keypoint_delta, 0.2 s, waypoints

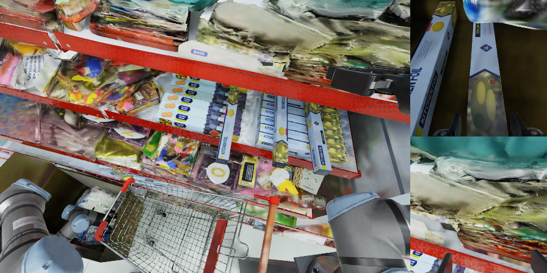R 272 225 275, -11 53 84, 99 3 11, 87. L -477 1377 144, 64 76 -12, 17 1 99, 58. Camera 1675, 5 86 51, 100 -5 0

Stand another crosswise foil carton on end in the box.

L492474504497501495499502504
